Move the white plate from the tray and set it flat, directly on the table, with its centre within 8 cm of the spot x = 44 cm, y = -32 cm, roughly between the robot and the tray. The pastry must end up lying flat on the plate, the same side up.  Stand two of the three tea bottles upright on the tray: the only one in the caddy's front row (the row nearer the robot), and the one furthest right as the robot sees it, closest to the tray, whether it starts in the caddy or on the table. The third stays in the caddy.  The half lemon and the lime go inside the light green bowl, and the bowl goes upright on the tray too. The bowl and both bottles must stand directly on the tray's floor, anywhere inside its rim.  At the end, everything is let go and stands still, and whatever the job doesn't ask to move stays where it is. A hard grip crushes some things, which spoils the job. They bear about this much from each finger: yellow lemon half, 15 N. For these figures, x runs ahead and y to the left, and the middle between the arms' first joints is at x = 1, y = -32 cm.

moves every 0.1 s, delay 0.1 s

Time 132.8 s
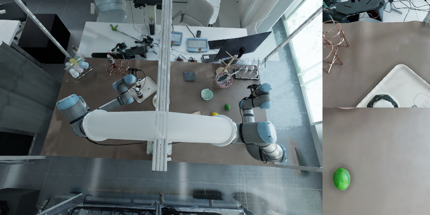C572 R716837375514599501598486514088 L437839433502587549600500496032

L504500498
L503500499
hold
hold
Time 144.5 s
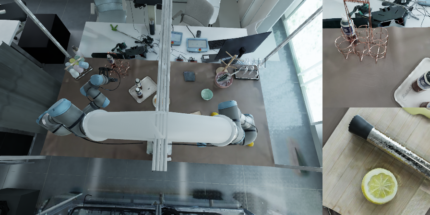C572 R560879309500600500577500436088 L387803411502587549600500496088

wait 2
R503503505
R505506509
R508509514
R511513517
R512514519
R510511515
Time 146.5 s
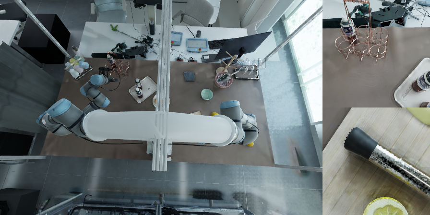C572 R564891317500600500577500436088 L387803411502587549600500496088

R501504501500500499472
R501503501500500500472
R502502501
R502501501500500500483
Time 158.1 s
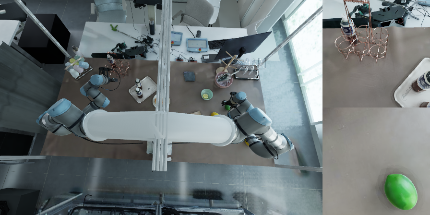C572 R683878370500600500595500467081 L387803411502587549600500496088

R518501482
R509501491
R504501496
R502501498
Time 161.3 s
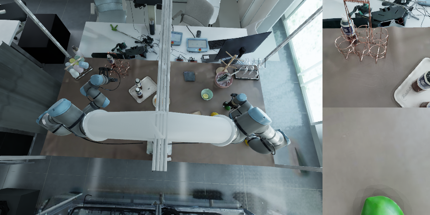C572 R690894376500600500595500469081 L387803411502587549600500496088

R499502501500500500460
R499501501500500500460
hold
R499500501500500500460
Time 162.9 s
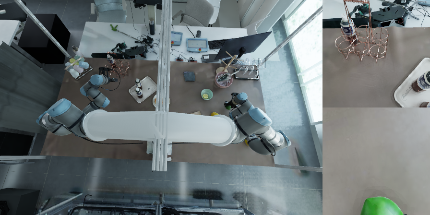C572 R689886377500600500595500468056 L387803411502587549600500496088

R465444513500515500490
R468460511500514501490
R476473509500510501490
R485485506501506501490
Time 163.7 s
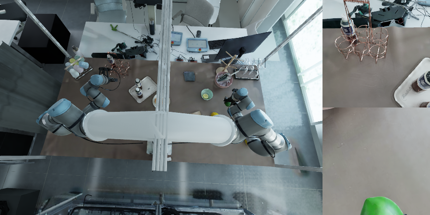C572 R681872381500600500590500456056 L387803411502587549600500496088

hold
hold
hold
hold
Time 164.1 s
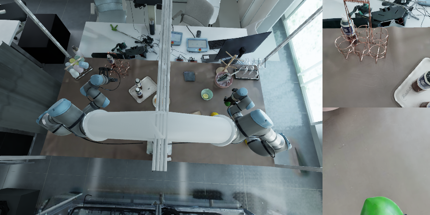C572 R680872381500600500590500456056 L387803411502587549600500496088

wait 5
R490501507499501500490
R461501524499504500490
R419500545499509500490
R376498560500513500490
R391497551500511500490
R371495549501512500490
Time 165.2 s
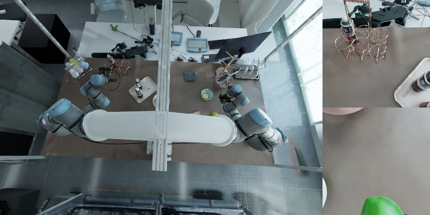C572 R665872390500600500587499451056 L387803411502587549600500496088

R404495533500509500490
R397494529500510500490
R411493521500508501490
R433495514500506501490
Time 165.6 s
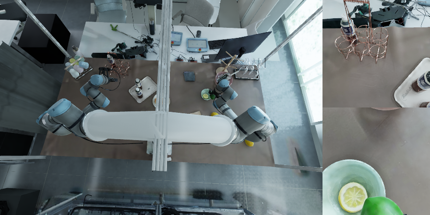C572 R637871402500600499582499443056 L387803411502587549600500496088

R455496509501504500490
R474497504
R487498502
R493498501
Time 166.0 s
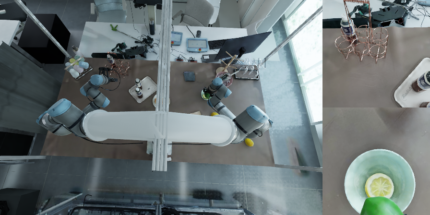C572 R627871404500600500580500440056 L387803411502587549600500496088

R496498501
R497499501
hold
hold
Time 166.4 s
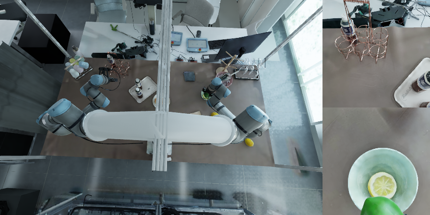C572 R625870404501600500580500440056 L387803411502587549600500496088

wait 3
R504502504
R508504509
R511506514
R513507517
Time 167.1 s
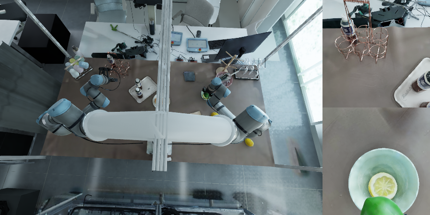C572 R626871405501600500580500440056 L387803411502587549600500496088

R514508519
R513508519
R513509519
R513510519
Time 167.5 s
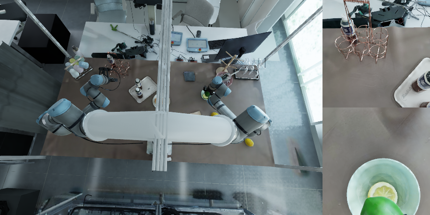C572 R629873409501600500580500440056 L387803411502587549600500496088

R513511519
R513511519
R513512519
R512511517
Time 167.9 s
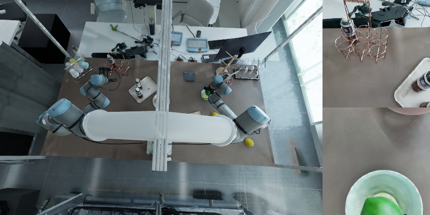C572 R632876414501600500580500440056 L387803411502587549600500496088

R510514513
R507517509
R505520506
R503522504
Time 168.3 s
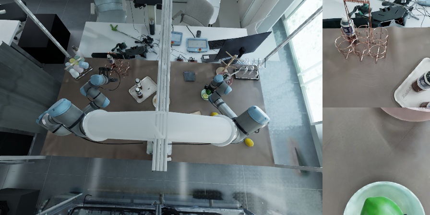C572 R635879416500600500580500440056 L387803411502587549600500496088

R502524502
R501524502
R501521501
R500518501
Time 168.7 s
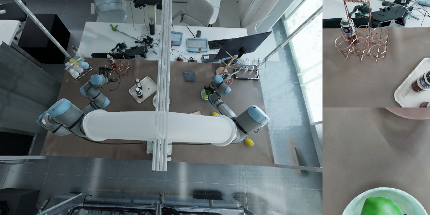C572 R635884417500600500580500440056 L387803411502587549600500496088

R500514500
R500511500
R500508500
R500507500
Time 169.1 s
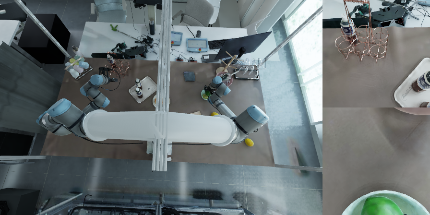C572 R635888417500600500580500440056 L387803411502587549600500496088

R500505500500500500514
R501503500500500500512
R501502500500500500512
R501501500500500500512
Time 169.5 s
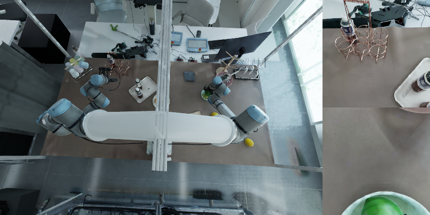C572 R635889417500600500580500440056 L387803411502587549600500496088

R500501500500500500511
hold
hold
hold
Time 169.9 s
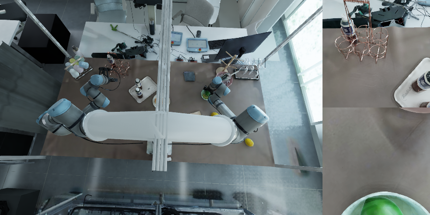C572 R635889417500600500580500440068 L387803411502587549600500496088

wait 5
R500480500
R500461500
R502453486503500505460
R506451472506500510460
R506462470507500511460
R505473472506500510490
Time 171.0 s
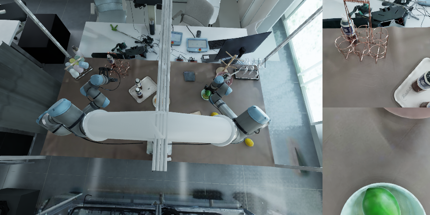C572 R635878413496600503580505440057 L387803411502587549600500496088

R504483478505500508471
R503489483504500506487
R503492487503500505500
R503494489503500504500
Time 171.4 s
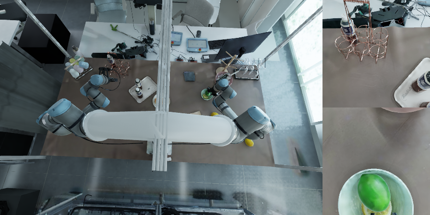C572 R636874408490599508580513441028 L387803411502587549600500496088

R502495491502500503500
R502496492502501503500
R502496493
R502497493
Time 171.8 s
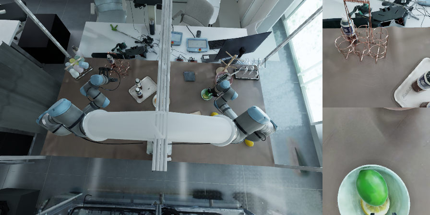C572 R636873406487599510579516441028 L387803411502587549600500496088

R502497494501500502500
R501497494
R501498495501500502500
R501498495
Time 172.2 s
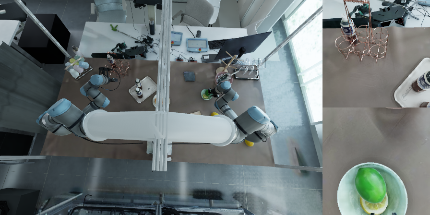C572 R636873405486598510579518441028 L387803411502587549600500496088

R501498495501500502500
R501498495
R501498495
R501498496501500501500
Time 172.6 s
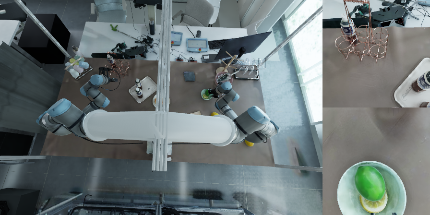C572 R636872404484598511578519441028 L387803411502587549600500496088

R501498496
R501498496502500502500
R501498496
R501498495
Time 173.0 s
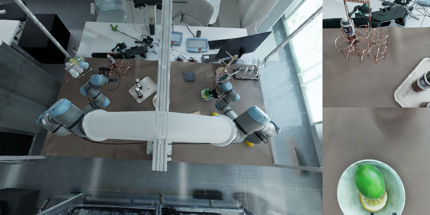C572 R636872403484598512578520441028 L387803411502587549600500496088

R501499496
R501499497
R501500498
hold
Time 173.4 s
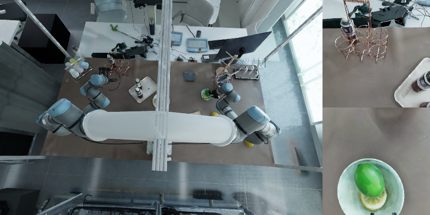C572 R637872402483598513578522441028 L387803411502587549600500496088

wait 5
R504504500500502500500
R508508500500503500500
R513512499500505500500
R516515499500506500500
R518516499500507500500
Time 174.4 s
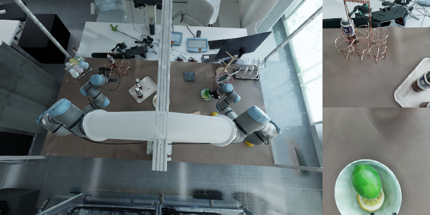C572 R638873402483598514576522439028 L387803411502587549600500496088

R518516499500507500500
R514519500500505500500
R510521501500504500500
R506523501
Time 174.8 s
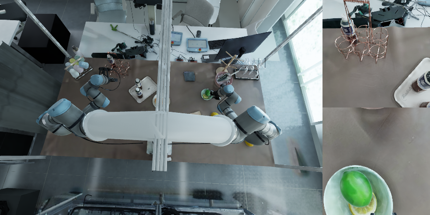C572 R642877402484598515573522436028 L387803411502587549600500496088

R503524502
R501525503
R500523503500501500500
R500520503
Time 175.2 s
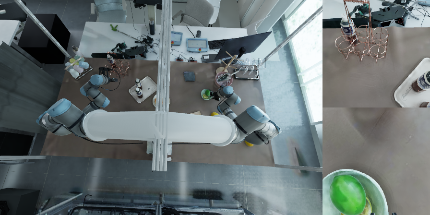C572 R643883402484598515572522435028 L387803411502587549600500496088

R499516503
R499513503500501500490
R498510503500501500490
R498507502500500500490
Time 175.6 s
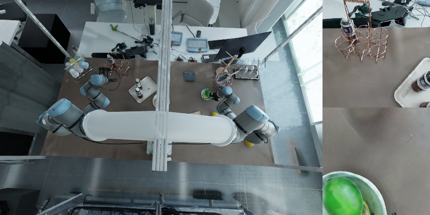C572 R643887402484598515572522434028 L387803411502587549600500496088

R498505502
R498504502500500500479
R499502501500500500483
R499502501500500500483
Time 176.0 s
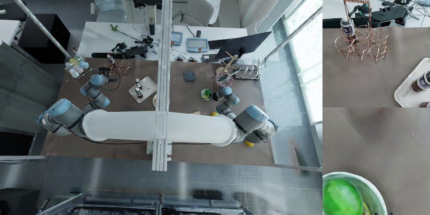C572 R643888403484598515572522434018 L387803411502587549600500496088

R500501501500500500483
R500501501500500500493
R500501501500500500493
R500500501500500500493
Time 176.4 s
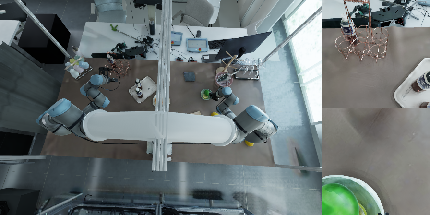C572 R642888403484598515572522434007 L387803411502587549600500496088

hold
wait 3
R499484500
R498468500
R484454502
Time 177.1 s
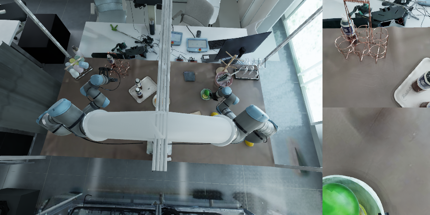C572 R642887403484598515572522434007 L387803411502587549600500496088

R471447503
R455444504
R444443505
R437443507
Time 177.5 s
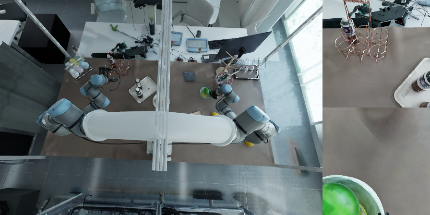C572 R635874404484598515572522434007 L387803411502587549600500496088

R433443507
R432443507
R431444507
R430444507
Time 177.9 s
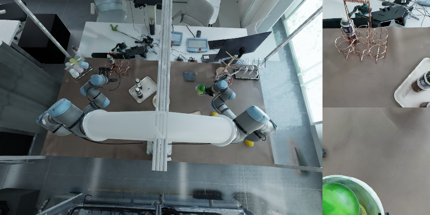C572 R619861407484598515572522434007 L387803411502587549600500496088

R430444507
R430444507
R430444507
R447457505
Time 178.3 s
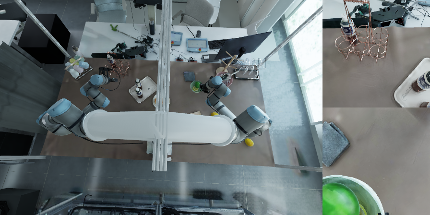C572 R602847409484598515572522434007 L387803411502587549600500496088

R463470503
R479483501
R489491500
R495495499
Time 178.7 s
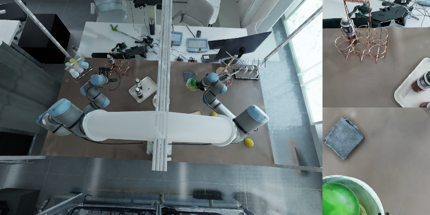C572 R594841411484598515572522434007 L387803411502587549600500496088

R497498499
R498499499
hold
hold
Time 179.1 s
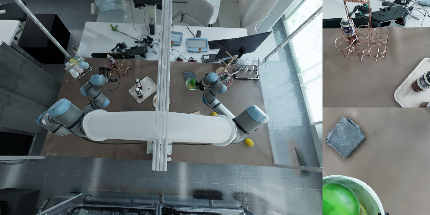C572 R593840410484598515572522434007 L387803411502587549600500496088

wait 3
R497503503
R487511511
R469523522
R447536534499500499494
R422548544
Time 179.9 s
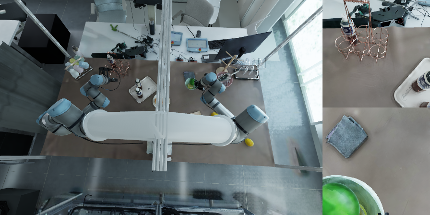C572 R590842413484598515572522434007 L387803411502587549600500496088

R397558549
R413547539
R396551536500500499494
R378553531
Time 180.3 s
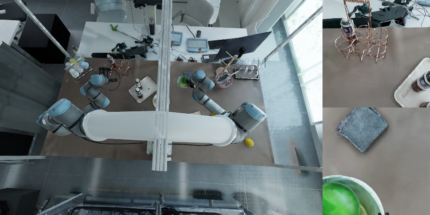C572 R567856425485598514572521434007 L387803411502587549600500496088

R400542523
R380544518
R366543510
R391533506
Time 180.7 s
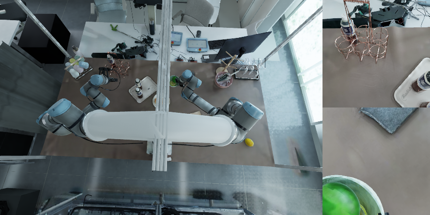C572 R540867432485598514572521434007 L387803411502587549600500496088

R377532499
R372528490
R398521490
R395518484
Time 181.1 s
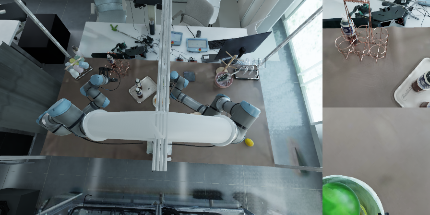C572 R511875433485598514572521434007 L387803411502587549600500496088

R401514480500500501494
R408511479
R425507481
R449504487
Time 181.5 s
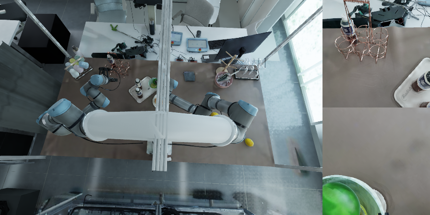C572 R488878430485598515572521434007 L387803411502587549600500496088

R470502492
R484500496
R492500498
R496500499
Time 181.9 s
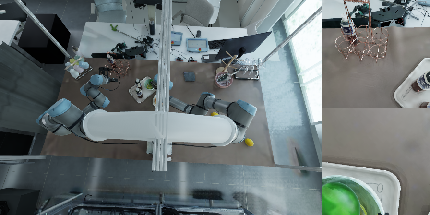C572 R481879428484598515572521434007 L387803411502587549600500496088

R498500499
hold
hold
hold
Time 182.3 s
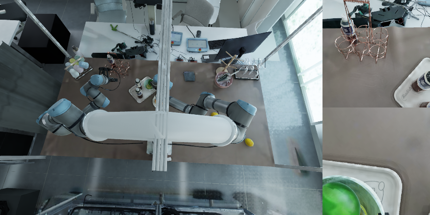C572 R480879428484598515572521434007 L387803411502587549600500496088

hold
R501506501
R501512501
R501517501
R501522500
R500519500
R500517500
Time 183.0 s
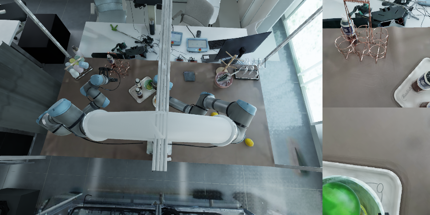C572 R481883428484598515572521434007 L387803411502587549600500496088

R500514500
R499511500
R499508500
R499506500
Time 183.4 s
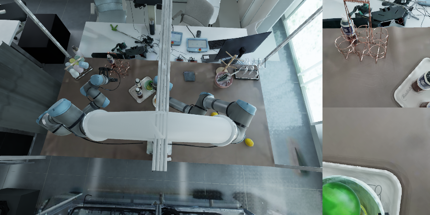C572 R481886428484598515572521434007 L387803411502587549600500496088

R499504500500500501514
R500502500500500501515
R500502500500500500515
R500502499500500500515
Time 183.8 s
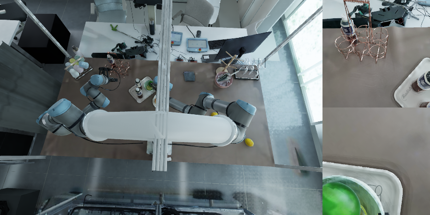C572 R480887428484598515572522434012 L387803411502587549600500496088

R501502499500500500509
hold
hold
hold
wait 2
